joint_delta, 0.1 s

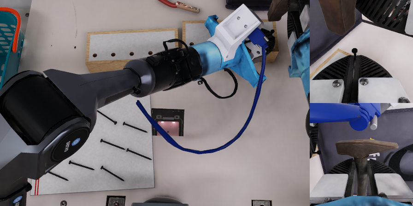R joints 21 87 -26 25 -49 81, 407 -203 168, 99 5 -16, 16 -8 98, 19. L joints -45 123 -73 36 -23 -28, 393 -163 77, 49 -77 -40, -85 -53 -1, 2. Camera 1 -1 708, 37 8 -93, 4 -100 -7

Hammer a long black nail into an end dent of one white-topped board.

R512490494530494478481 L499497474587545410498
